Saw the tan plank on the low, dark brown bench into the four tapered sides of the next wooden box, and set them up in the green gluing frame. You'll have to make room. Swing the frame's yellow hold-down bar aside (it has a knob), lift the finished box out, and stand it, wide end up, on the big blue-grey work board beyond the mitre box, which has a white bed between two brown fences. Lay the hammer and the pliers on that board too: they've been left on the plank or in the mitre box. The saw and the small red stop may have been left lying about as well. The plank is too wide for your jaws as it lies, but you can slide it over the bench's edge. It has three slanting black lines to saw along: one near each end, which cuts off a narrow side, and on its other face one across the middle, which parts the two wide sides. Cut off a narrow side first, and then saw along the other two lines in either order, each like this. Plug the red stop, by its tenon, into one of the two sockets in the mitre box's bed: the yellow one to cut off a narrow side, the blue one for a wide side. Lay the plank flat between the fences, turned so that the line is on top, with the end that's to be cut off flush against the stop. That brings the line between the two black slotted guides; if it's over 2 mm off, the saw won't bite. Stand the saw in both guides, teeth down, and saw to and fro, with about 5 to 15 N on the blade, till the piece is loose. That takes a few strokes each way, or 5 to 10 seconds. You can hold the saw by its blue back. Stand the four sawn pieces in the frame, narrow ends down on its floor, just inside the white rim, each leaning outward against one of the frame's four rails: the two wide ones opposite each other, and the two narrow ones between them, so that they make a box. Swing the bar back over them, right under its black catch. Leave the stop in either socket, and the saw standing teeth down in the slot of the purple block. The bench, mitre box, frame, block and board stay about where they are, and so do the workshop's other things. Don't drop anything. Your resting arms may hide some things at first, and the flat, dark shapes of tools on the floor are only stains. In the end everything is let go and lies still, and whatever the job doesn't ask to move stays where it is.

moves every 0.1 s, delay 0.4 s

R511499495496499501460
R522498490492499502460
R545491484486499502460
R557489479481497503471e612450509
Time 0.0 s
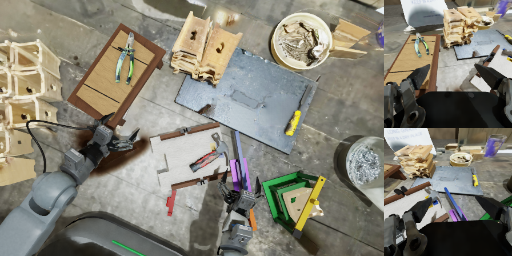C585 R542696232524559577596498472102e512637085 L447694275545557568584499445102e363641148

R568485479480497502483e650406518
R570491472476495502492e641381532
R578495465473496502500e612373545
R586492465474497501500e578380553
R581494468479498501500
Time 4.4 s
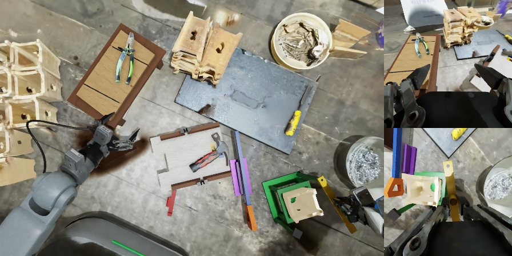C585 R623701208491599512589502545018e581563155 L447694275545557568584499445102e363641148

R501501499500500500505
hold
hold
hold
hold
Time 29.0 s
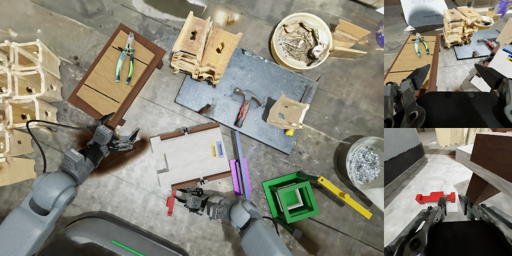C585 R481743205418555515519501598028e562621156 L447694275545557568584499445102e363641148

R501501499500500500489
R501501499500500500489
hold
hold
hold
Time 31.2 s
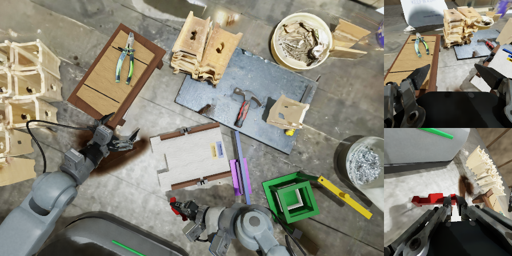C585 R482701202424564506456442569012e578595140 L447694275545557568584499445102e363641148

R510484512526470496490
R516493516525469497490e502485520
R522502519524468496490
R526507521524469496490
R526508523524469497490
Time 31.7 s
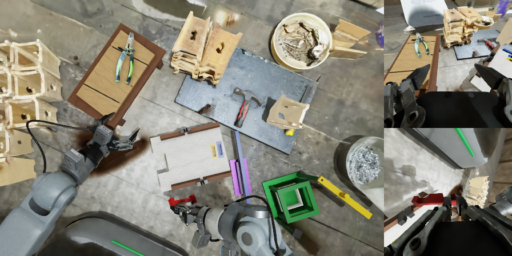C585 R485686205431572502428431494012e580588138 L447694275545557568584499445102e363641148

R527509522523470496490e498485526
R529513523521472496490e497489526
R530517524519473497490
R533524526515477498490
R535528528513480498490
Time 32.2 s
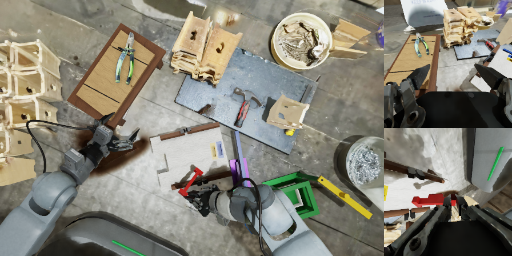C585 R495688214436577497448454428012e580583149 L447694275545557568584499445102e363641148

R537531529513481498490
R536532527512481499490
R536532527511481498490
R537532528512482498490
R523523517507490499490
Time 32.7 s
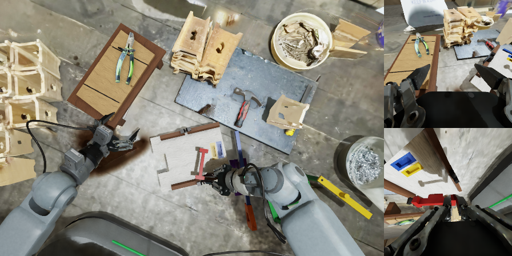C585 R510698226442581494488484402012e577583163 L447694275545557568584499445102e363641148

R511516505
R502511500e495499509
R499510499e495497510
R502505500
R502500502
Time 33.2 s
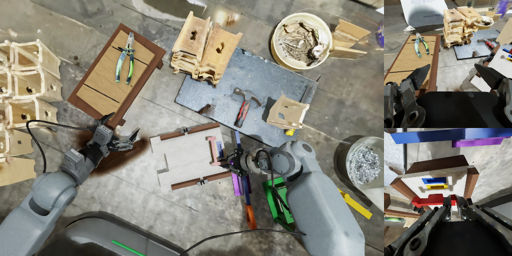C585 R524712237445583492516501401012e571590174 L447694275545557568584499445102e363641148

R500499502
R500499502
R500499502
hold
hold
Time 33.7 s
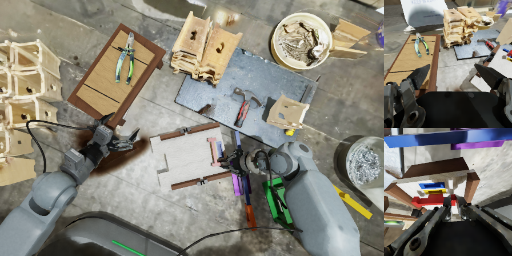C585 R524715236446583492515500401012e569590177 L447694275545557568584499445102e363641148

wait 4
R501502500
R502505500500500499490
R501507500
R500508499
R500508498
R500508498e496499507
R500508499e495499508
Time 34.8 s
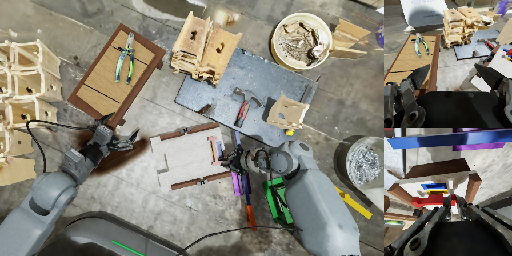C585 R525716237446584492516501401012e569590177 L447694275545557568584499445102e363641148

R502507499
R501504500
R500502500
hold
hold
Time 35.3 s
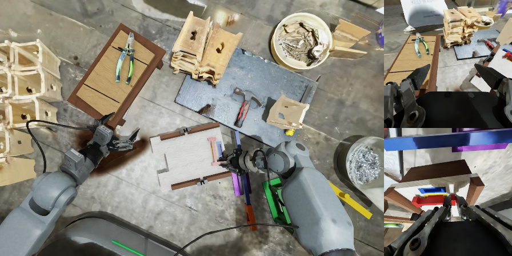C585 R525719237446584492516500401012e567591180 L447694275545557568584499445102e363641148

R500501499499501499517 L497503512497497501482
R500501499499501499517 L495505524494494502482
R499501499500500500515 L491505548490488503487e523524548
R499500499500500500505 L488509563486485505500e478509604
R506489500 L488507571487485506500
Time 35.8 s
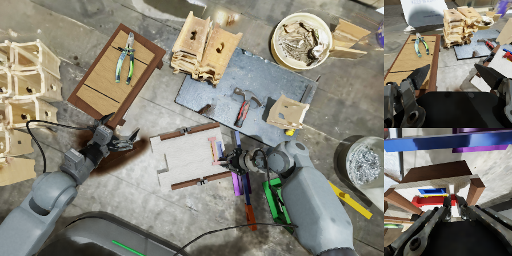C585 R525720237446584492515500401012e567591180 L446695276544558568584499446099e363642151

R513479501 L482516572483484509500e469476643
R514479503 L479518579481482510500e496470638
R508485502 L474515586481480511500e518466627
R502493500 L476509573486483510500e526470594
R501497500 L482502554492489507500
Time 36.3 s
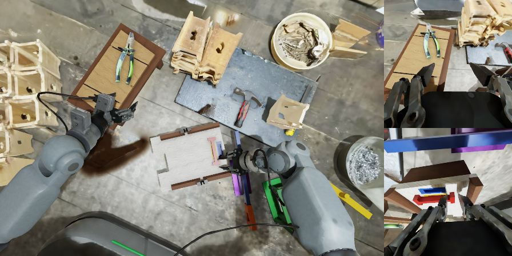C585 R526717237447584492515500401027e568590180 L443699298529573562593493465084e363646182

L493506520495496503500
L498503507
hold
hold
hold
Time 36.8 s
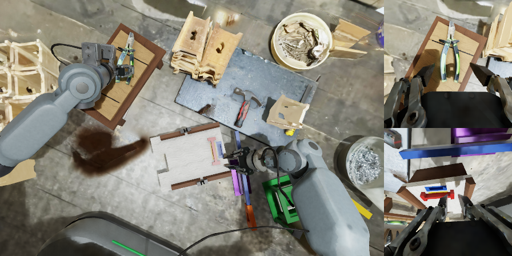C585 R530713238447584492515500401027e569587178 L436704327505588547599500489084e369635225

hold
L501507504
L501516507
L500521509
L499521510e499487516
L499519510e498484518
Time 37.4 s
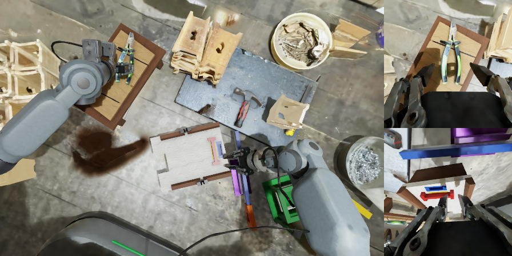C585 R530713238447584492515500401027e570587178 L436705328505589546599500490084e370634227

L495518511
L497511506500499501460
L498504502500499500460
L500500501500500500460e495491508
L501499501500500499460e495491508
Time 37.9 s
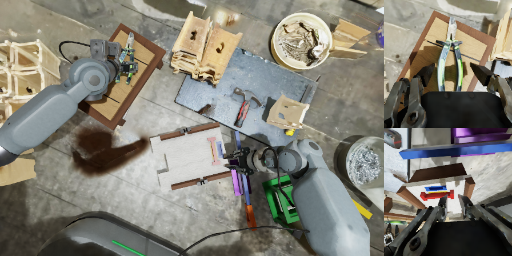C585 R530712238447584492515500401027e570587178 L437714332505589546599500489084e372631233

L501499501501500500460
L500500501501500500460
hold
hold
hold
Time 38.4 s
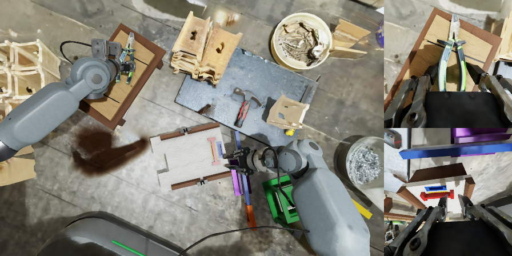C585 R530712238447584492515500401027e570587178 L437716333505589546600500490064e372628235

L500488499
L501476498500501500490
L507474489500510501490
L512479480501518502490e472476507
L515487468500524503490e468470508
L516490463500527504490
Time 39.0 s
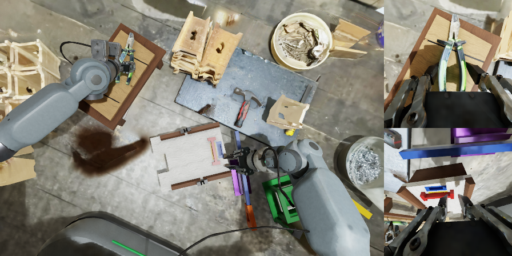C585 R530712238447584492515500401027e570587178 L436714332504589546599500490064e370627235

L519490464501528504490
L520491464501527504490
L525491469501527503490e490465518
L528492474502528503490e497468519
L533493481505528502490
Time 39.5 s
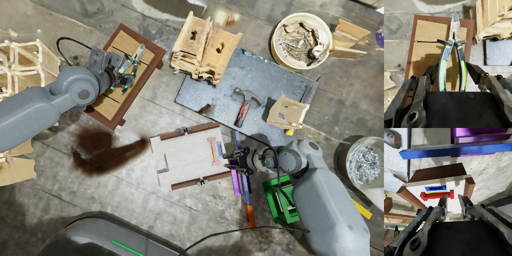C585 R530712238447584492515500401027e570587178 L441708319516590541589505455064e358617237

L537496484505527501490
L542497487505526501490
L545497491506526500490e524483523
L545497493506527500490e527480524
L542498494507527501490
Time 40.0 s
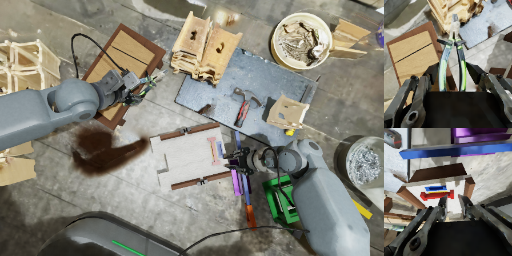C585 R530712238447584492515500401027e570587178 L453705305529590534560511421064e355605243

L543501496506524501490
L543504497505521500490
L543510503505516500490
L541515507504512500490
L543521509503509500490
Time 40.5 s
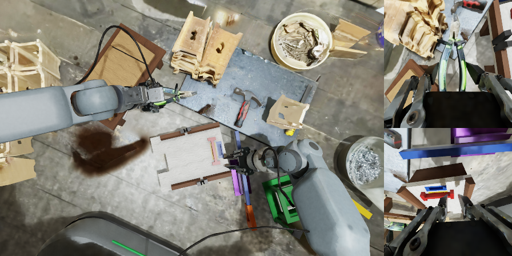C585 R530712238447584492515500401027e570587178 L477706297544587523511520403064e368599253

L542524514503506499490
L539528515503505499490
L535531513502504500490
L524535511
L515538510501501500490
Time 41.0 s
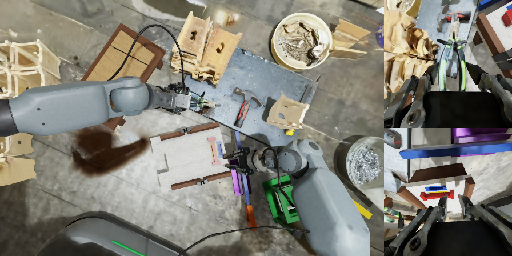C585 R530712238447584492515500401027e570587178 L500713297549585516485526405064e389602258

L502539508
L496535507
L496519506
L498506504
L501498503
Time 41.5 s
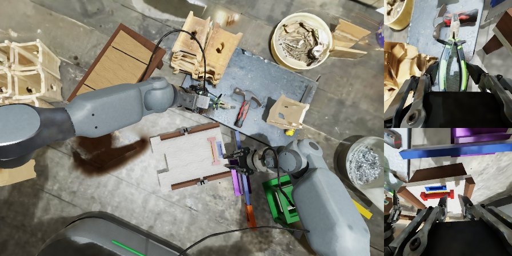C585 R530712238447584492515500401027e570587178 L515730299552585514479528406064e411612253

L503497501
L503497501
L503498502
L503498502
L502498501
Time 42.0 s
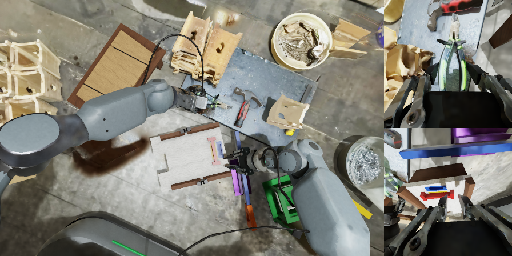C585 R530712238447584492515500401027e570587178 L513737300550585514480528406064e416616249

L502498500
L502498501
L501498502
L501498502
L501498502
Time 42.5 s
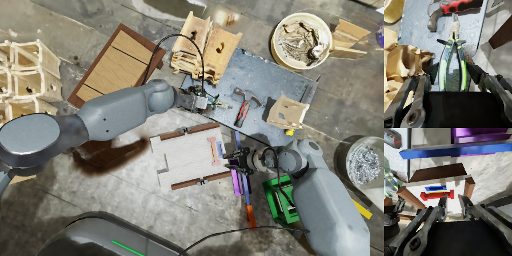C585 R530712238447584492515500401027e570587178 L513737300551585514479528406064e416616249

L501498502
L501498502
L501499502
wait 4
L502505500
L502511500
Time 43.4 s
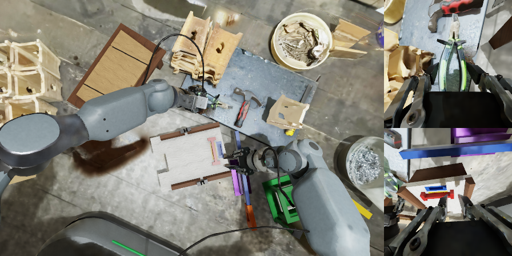C585 R530712238447584492515500401027e570587178 L514737301551585515480528406064e417616249

L500516499
L498518499
L497512500500499501524
L496506500500499501524
L497503500500500501521
L497503499500500501507
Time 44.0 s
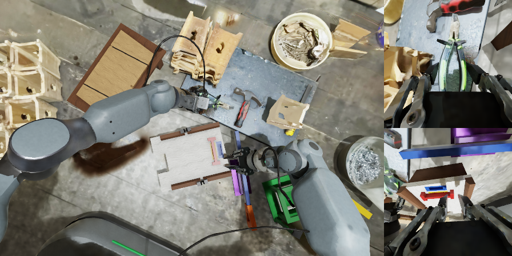C585 R530712238447584492515500401027e570587178 L515740301552584515480529406064e420618247

L498502499
L498502498
L498503498
L498503499
L497503499
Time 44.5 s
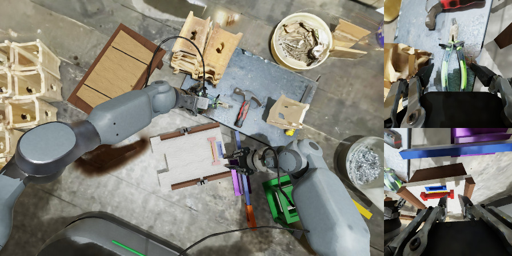C585 R530712238447584492515500401027e570587178 L515742301551584515480529406087e423620245

L497503498
L498503498
L497503498
L497503498
L498503497
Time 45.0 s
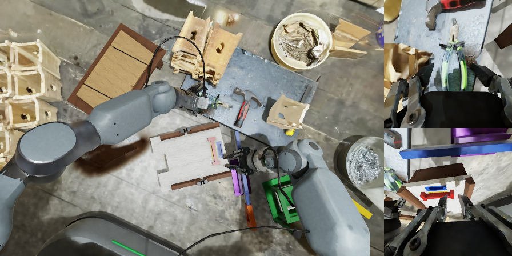C585 R530712238447584492515500401027e570587178 L515742301551584515480529406087e423620245

L497503498
L497503499
L497503499
L497503499
L498503497
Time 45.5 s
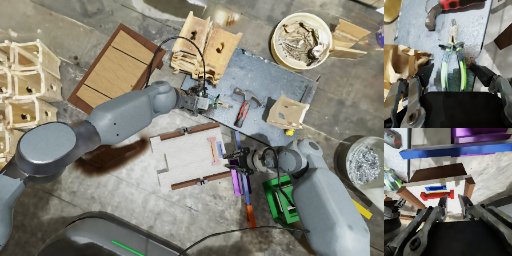C585 R530712238447584492515500401027e570587178 L515741301551584515480529406087e423620245

L498503497
L498502498
L497502498
L498502498
L497502500
L497502500
L497502500
L498502499
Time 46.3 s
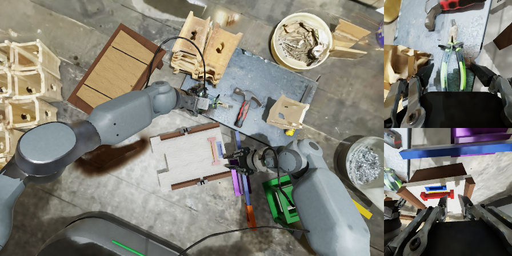C585 R530712238447584492515500401027e570587178 L515742301551584515480529406087e423620245

L498502499
L493495498
L489488497
L486478495
L488472491
L478468498497494499500
L469467507495487498500
